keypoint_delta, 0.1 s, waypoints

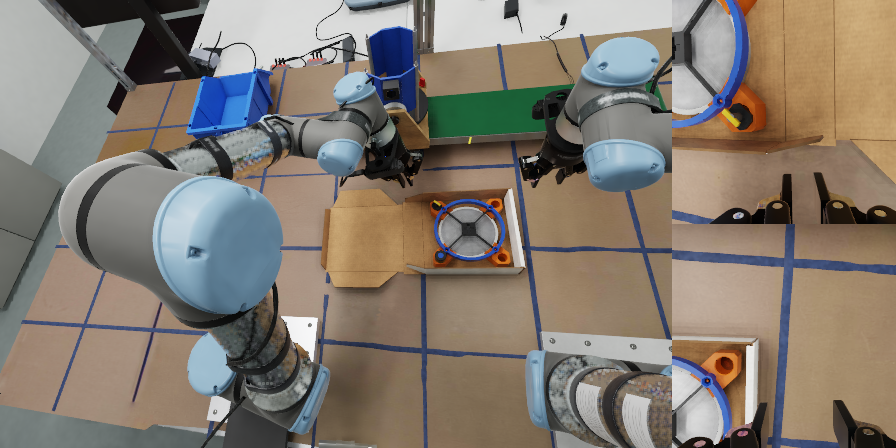R 305 713 397, 5 100 3, 100 -5 0, 47. L 13 777 471, 28 95 -16, -95 29 6, 18. Camera 859, -20 89 42, 98 22 0

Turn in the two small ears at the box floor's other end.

R389520477498501507506499505 L500500501504498500495501500
